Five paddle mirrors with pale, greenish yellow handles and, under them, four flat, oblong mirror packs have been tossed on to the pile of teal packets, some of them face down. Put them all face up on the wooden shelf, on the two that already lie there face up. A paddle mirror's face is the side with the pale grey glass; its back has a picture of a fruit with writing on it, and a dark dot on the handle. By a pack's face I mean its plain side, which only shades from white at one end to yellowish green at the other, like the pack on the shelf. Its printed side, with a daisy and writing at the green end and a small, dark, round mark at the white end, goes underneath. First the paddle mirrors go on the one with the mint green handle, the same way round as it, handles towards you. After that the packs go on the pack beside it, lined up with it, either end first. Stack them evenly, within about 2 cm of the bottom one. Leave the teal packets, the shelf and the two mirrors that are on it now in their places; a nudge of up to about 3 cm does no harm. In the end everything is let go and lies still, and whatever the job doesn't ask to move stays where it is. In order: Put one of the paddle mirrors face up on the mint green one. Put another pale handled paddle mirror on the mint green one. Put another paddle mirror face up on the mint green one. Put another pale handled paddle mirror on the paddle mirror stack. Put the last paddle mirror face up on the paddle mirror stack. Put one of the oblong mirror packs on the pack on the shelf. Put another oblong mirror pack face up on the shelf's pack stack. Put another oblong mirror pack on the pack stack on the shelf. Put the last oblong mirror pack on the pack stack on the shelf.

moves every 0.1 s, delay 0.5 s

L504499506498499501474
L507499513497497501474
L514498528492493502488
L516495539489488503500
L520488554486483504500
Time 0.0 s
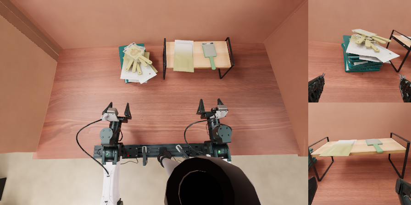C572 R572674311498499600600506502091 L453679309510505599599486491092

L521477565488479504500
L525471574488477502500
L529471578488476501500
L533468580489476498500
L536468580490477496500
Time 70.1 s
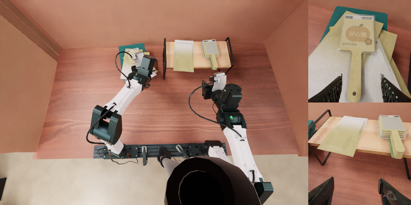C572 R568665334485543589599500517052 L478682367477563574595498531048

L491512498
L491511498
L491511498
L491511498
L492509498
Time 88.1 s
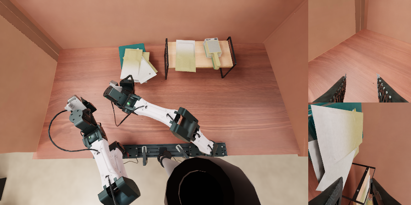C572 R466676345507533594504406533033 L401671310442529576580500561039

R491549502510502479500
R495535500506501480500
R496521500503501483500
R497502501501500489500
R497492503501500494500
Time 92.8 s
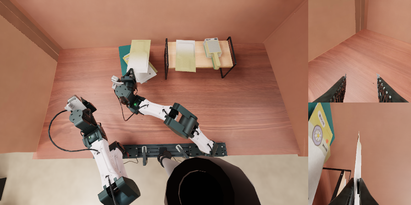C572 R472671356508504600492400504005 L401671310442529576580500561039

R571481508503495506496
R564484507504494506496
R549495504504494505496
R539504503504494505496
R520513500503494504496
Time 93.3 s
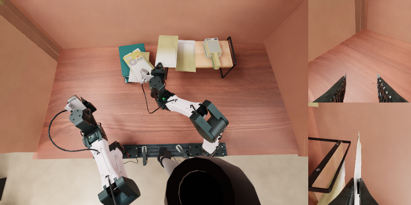C572 R511670364511507599493401508005 L401671310442529576580500561039

R509519499502495503496
R500523498501496502496
R499530498500497501496
R501521499
R502511499
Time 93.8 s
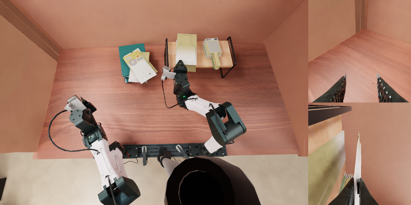C572 R537672368510506599497400507005 L401671310442529576580500561039

R503501499
R503497499
R503497499
R503497499
R503497499
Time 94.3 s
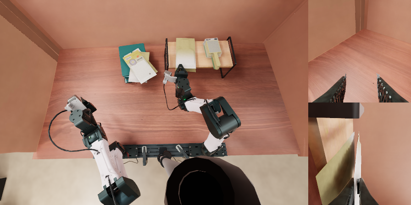C572 R538682367506506600498400506006 L401671310442529576580500561039

R503498499
R503498499
R502498499
R501498499
R500497500
R500497500
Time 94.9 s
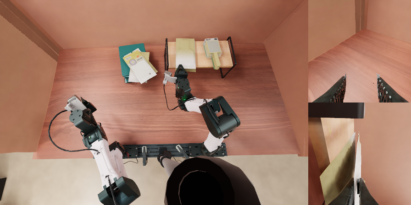C572 R538682367506505600498400505006 L401671310442529576580500561039

R500497500
R500497500
R500497500
R500497500
R500497500
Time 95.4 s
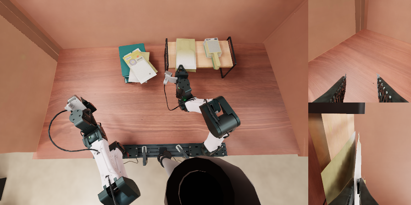C572 R538683367506505600498400505006 L401671310442529576580500561039

R500497500
R500497501494500501519
R500496502488500501519
R500486504481500503514
R499485506474501505500
R499483507474501507500
R496476509478501510500
R493472502488501510500
R492474495496500509500
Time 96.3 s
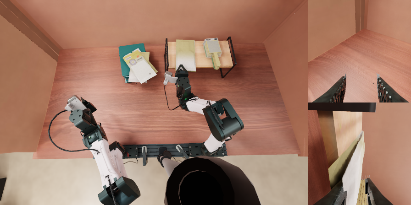C572 R539684367506518598496402518023 L401671310442529576580500561039

R486481483501497506500
R479483476503493504500
R460490472506483502500
R443499471507474501500
R429506473508465499508
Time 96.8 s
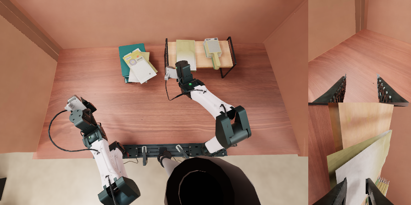C572 R540683366508554584499416555023 L401671310442529576580500561039

R422509474508460498508
R425509476507460498505
R429513477506462497500
R448520481502471495500
R464524484499480494500
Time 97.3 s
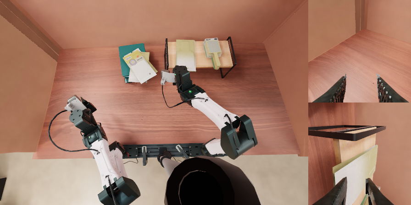C572 R528676359490545589498411545025 L401671310442529576580500561039

R480520489498488495500
R487516492498492496500
R490517494498495496500
R492517495498496496500
R493517495498497496500
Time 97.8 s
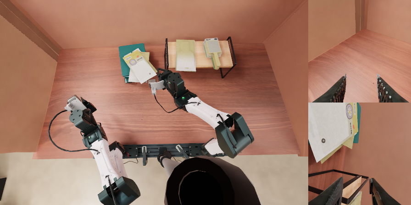C572 R505674353452532582486405529032 L401671310442529576580500561039

R493517495497497496500
R494514496498497497500
R497508497
R499504498
hold
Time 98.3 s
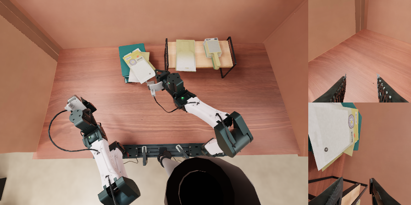C572 R502675351448532579483405527032 L401671310442529576580500561039

hold
hold
hold
R500505502502501501500
R499510502504501503500
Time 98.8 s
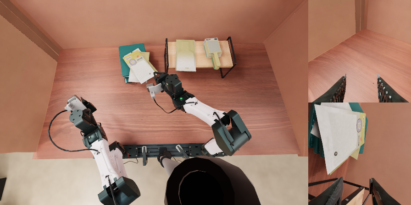C572 R501679350446535577480406529032 L401671310442529576580500561039

R500523503507501505500
R501534504509501506500
R502543505510501506500
R503548505510502506500
R503543505509502505500
R504539505507502505500
R504524505504502503500
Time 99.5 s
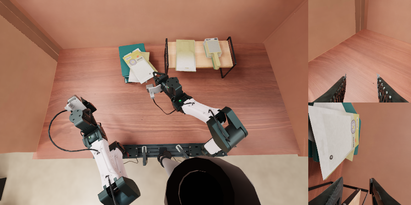C572 R500681351444523580487403519032 L401671310442529576580500561039

R504514505502502501500
R502501507
R501496509
R497495514
R493492519
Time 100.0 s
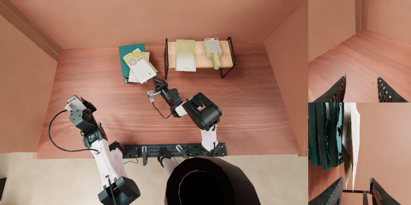C572 R499697352443503582498400502032 L401671310442529576580500561039

R490491523
R490491524
R493491521
R495492516
R498493512
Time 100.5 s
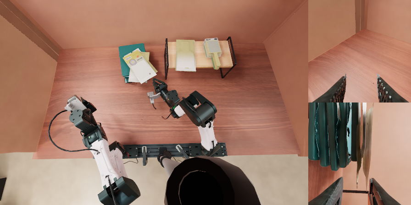C572 R498700353443503582498400502032 L401671310442529576580500561039

R500494510
R500494509
R500494509
R500494509
R501494509
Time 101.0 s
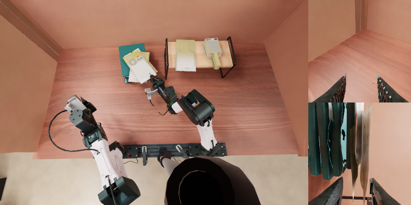C572 R495699358443503582498400502032 L401671310442529576580500561039

R501495507
R502497505
R503499504
R503500503
R503500502500501500468
R501500501500500500468
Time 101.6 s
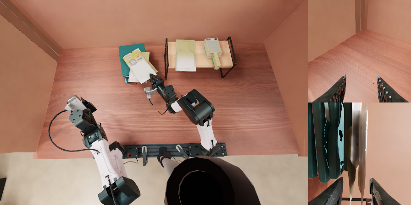C572 R494698359443502582498400501032 L401671310442529576580500561039

R501500500500500500490
R501502499
R501502499
R501502499
R501502499
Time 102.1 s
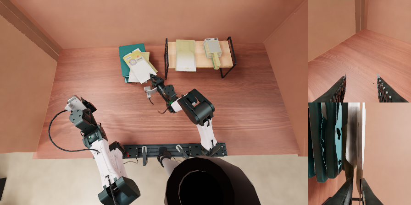C572 R494698360443501582499400500008 L401671310442529576580500561039

R501502499
hold
hold
hold
hold
hold
R501502499
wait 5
R502495497
R503488496
R506471493498500501496
R508455491498501503496
R511438491496502511496
R512423493495504518496
R514417499493507529496
R515416503491509536496
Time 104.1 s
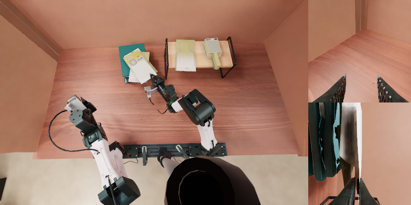C572 R495697360443502582498400502005 L401671310442529576580500561039

R518434506486511543496
R520445508484513549496
R522450509483515556496
R525455509482516561496
R527460509481517566496
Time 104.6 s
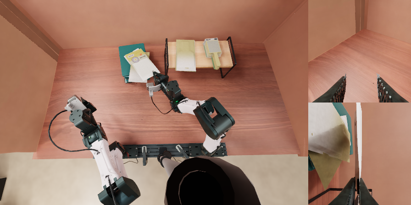C572 R500682356446510584507402517005 L401671310442529576580500561039

R530466508481518569496
R531470506482518573496
R533472506483518575496
R533471506486519576496
R533470505489519577496
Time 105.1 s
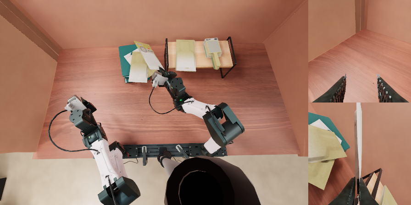C572 R508674359458510590559427535005 L401671310442529576580500561039

R532470504492519576496
R532472504494518575496
R532474504497518572496
R532476504499518569496
R531477504501518564496
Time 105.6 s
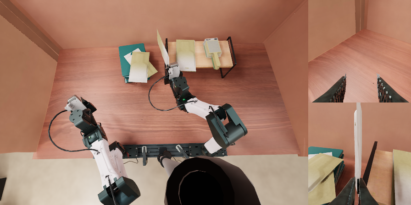C572 R520673363475510596597503525005 L401671310442529576580500561039

R531478504502518559496
R527478503504516552496
R520476502506513546496
R514483501507509537496
R511491501507507530496
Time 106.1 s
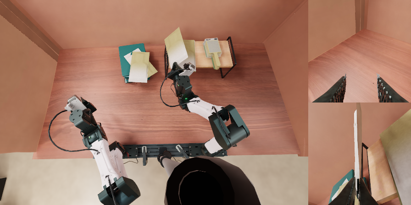C572 R530671365489509599565576500005 L401671310442529576580500561039

R506502501507505520496
R503516501505503512496
R500522501502502506496
R500518500502502504496
R500503501503502504496
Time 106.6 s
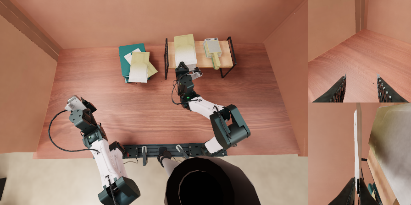C572 R539672366503510599515598490005 L401671310442529576580500561039

R499495501504501503496
R499493501503501502496
R499493501503501502496
R499492501503501502496
R499492501503501502496
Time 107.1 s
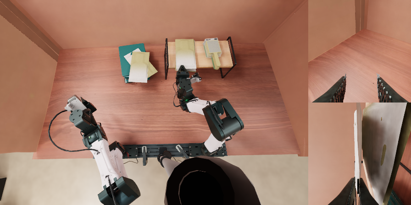C572 R541681366505508600503600492005 L401671310442529576580500561039

R499493501503501502496
R498494501
R497495501
R497495501
R498495501
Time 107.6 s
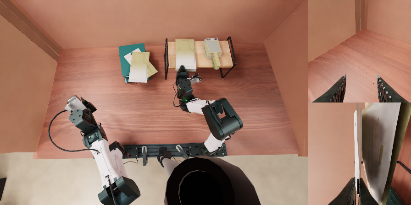C572 R541681366506508600502600492005 L401671310442529576580500561039

R498495502
R498496502
R498496502
R498496502
R498497501
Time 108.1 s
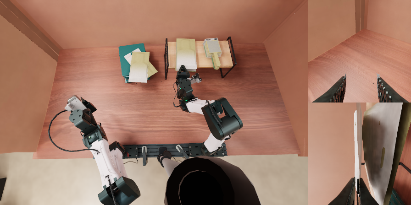C572 R542681366507506600501600494005 L401671310442529576580500561039

R499498501
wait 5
R499499501494499500520
R499498501488499501519
R500491501479500503514
R502486501473500505500
R501484500473500507500
R500483501476500509500
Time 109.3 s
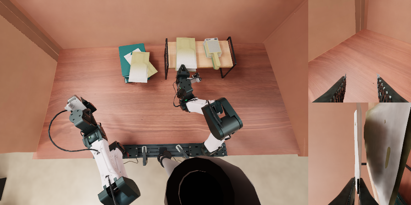C572 R541680367507507600501600493008 L401671310442529576580500561039

R501482495485501509500
R500481489494501509500
R496486478499500506500
R492487471502500504500
R477492468504499502500
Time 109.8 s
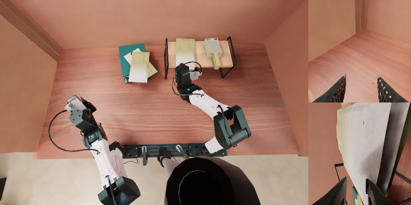C572 R540682367508546589505589454024 L401671310442529576580500561039

R466503466504499500500
R452509470506499499500
R446511472507499498500
R438515474508500497500
R434522475508500496500
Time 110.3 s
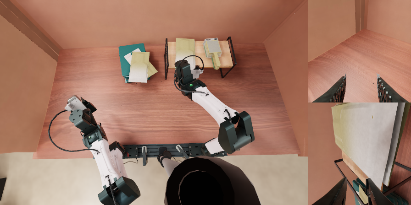C572 R537675363504553585499585447024 L401671310442529576580500561039

R431517477509501496500
R431507480512501498500
R436502482512502499508
R442504483511502497508
R455505487509502496500
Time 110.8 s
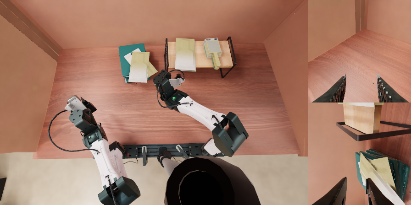C572 R509676352494542591501591458024 L401671310442529576580500561039

R464505489507502496500
R482504494505502495500
R493503497503502495500
R502504500501503495500
R503504501501502495500
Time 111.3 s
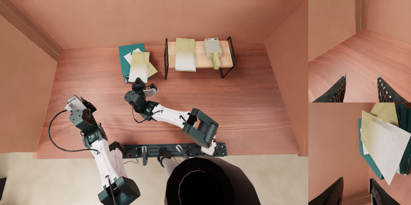C572 R476679342487527595500596472031 L401671310442529576580500561039

R503505500500502495500
R503507499500501495500
R503507499500501495500
R503507499499501495500
R502507499499501496500
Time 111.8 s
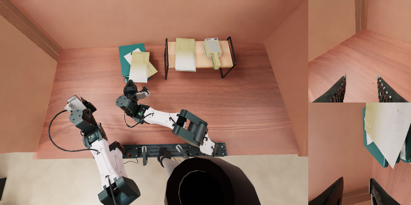C572 R468679340488522597500598478031 L401671310442529576580500561039

R502505499
R500502499
hold
hold
hold
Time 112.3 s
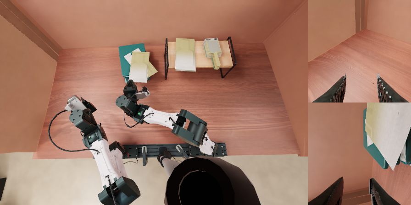C572 R468680340489522597502598478031 L401671310442529576580500561039

hold
R501505502502501500500
R503509503503502501500
R506522506506506500500
R511533508507508498500
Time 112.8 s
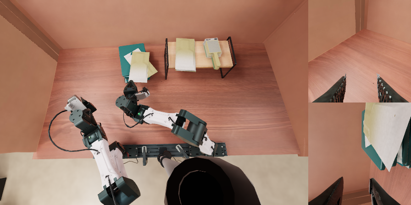C572 R468681340490522597504597478031 L401671310442529576580500561039

R516546509508511494500
R520552510508512492500
R521548509507512490500
R521543509505511489500
R518528508503509490500
R514514508501506493500
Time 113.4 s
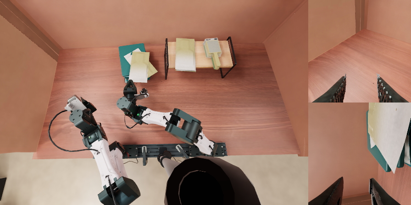C572 R467684342494512599495599488031 L401671310442529576580500561039

R510501510501504497500
R507495512
R507496519
R507498525
R507498529
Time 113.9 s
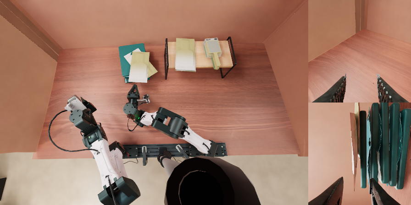C572 R471701343505502600500600498031 L401671310442529576580500561039

R506499529
R503500523
R501501518
R500502511500497499500
R500503508500497499500
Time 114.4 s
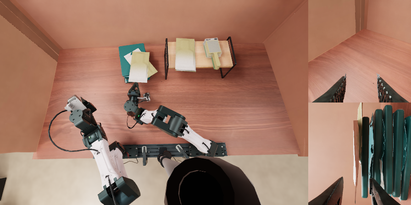C572 R473699348510501600501600499031 L401671310442529576580500561039

R501502507
R501502507
R501502507
R502502507
R502501506
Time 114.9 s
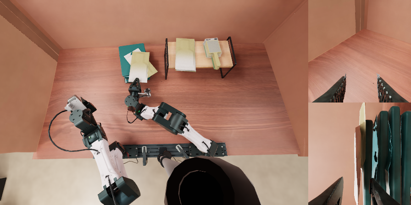C572 R474699354511501599501600499031 L401671310442529576580500561039

R500500503
hold
hold
R500500499500500500469
R500500499500500500469
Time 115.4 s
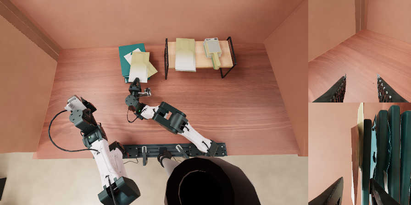C572 R474699355509501600502600499031 L401671310442529576580500561039

R500500499500500500489
R501503499499500499495
R501503499499500499495
R501503499499500499495
R501502499
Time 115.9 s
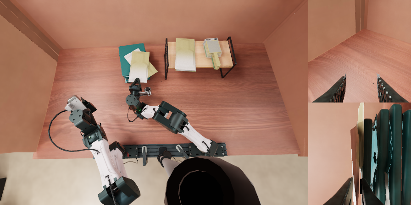C572 R474699356508501600501600499008 L401671310442529576580500561039

R501502499
R501502499
R501502499
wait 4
R500494497
R500487495
R500470491
R500454488
R499436487
R497419487504501505495
R501411491505502508495
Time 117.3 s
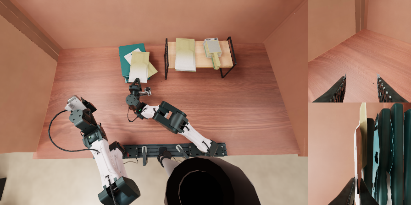C572 R474699356508501600501600498006 L401671310442529576580500561039

R507412496506502509495
R523424502506502509495
R536434506506502509495
R555451510504501507495
R568463516503501506495
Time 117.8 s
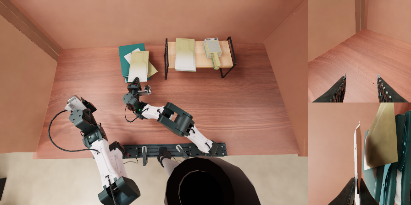C572 R474689352507506600510599493006 L401671310442529576580500561039

R577471518503500506495
R579472519504498508495
R579471518505496508495
R577470518506495508495
R571470517506494507495
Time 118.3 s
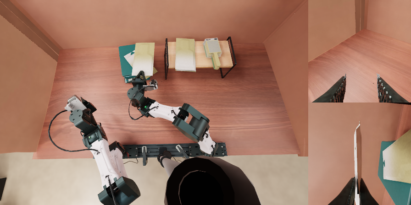C572 R487672353509506599508599494006 L401671310442529576580500561039

R566472516506494506495
R554474513506493506495
R546476511507493505495
R528485508507493505495
R516494506508494504495
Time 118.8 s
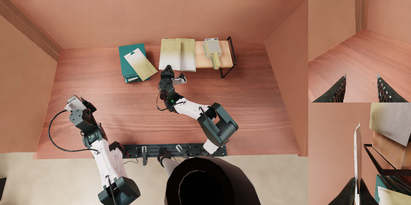C572 R524671361512509599507599490006 L401671310442529576580500561039

R504502504507495503495
R499512504505497502495
R498515503503498501495
R500508503504499501495
R500496504505500502495
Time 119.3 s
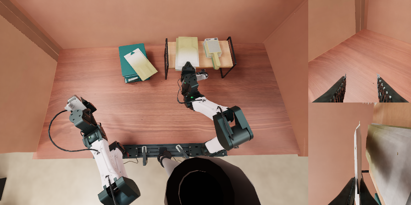C572 R548673366510511599503599489006 L401671310442529576580500561039

R500493504504500501495
R501492503503500501495
R501492503503500501495
R501492503503500501495
R501492503503500501495
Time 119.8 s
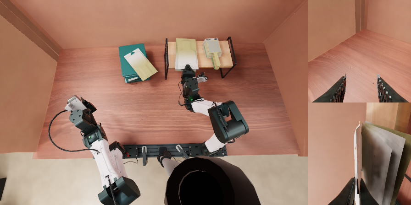C572 R549680366506508599502600491006 L401671310442529576580500561039

R501492503503500501495
R500492503503500501495
R500493503
R500494502
R500494502
R500495502
R499495502
